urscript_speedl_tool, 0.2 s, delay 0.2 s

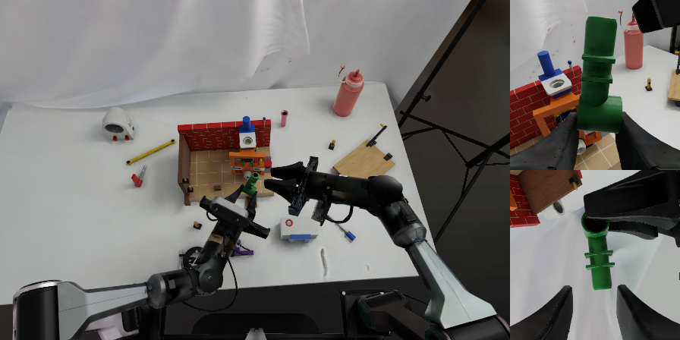R 35 619 268, -92 27 28, -37 -36 -85, 33. L -24 685 259, 37 27 89, 90 15 -42, 27. Camera 940, -1 91 42, 100 1 0

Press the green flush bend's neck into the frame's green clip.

speedl(in_tool([-0.001, 0.011, 0.027, 0.06, 0.01, -0.20]), a=5) # right
rq_move(170) # right
speedl(in_tool([0.000, 0.000, 0.000, 0.00, 0.00, 0.00]), a=5) # left
rq_move(255) # left
